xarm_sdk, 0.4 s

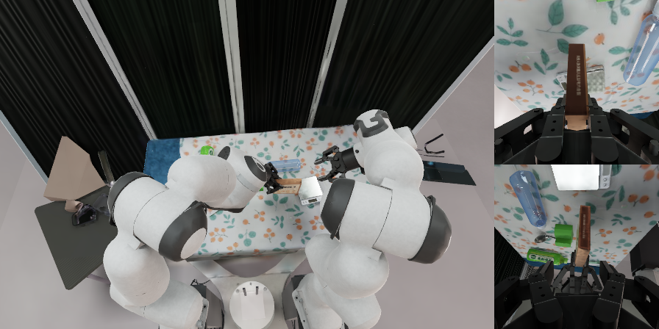R 400 -304 233, 8 74 -67, -99 -1 -13, 57. L 401 -156 151, 2 -63 -78, 99 -7 8, 18. Camera -101 -4 1174, 51 -2 -86, -9 -100 -2
right.set_servo_cartesian([400.0, -303.7, 233.3, -168.9, 46.7, -81.5])
right.set_gripper_position(566)
left.set_servo_cartesian([401.2, -156.3, 150.6, 173.9, 38.4, 82.3])
left.set_gripper_position(180)

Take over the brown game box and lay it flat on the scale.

right.set_servo_cartesian([400.9, -285.1, 215.1, -168.8, 46.9, -81.7])
left.set_servo_cartesian([402.0, -184.1, 194.6, 170.4, 37.1, 84.1])
left.set_gripper_position(0)
